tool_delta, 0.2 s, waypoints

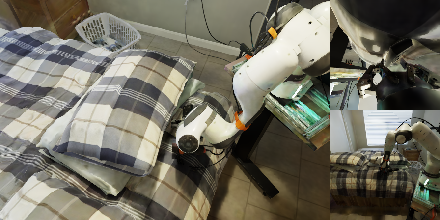R 107 983 668, 8 68 73, -100 1 10, 65. Camera 1028, 0 80 60, 100 0 0

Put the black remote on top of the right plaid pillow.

R502499504505501498499
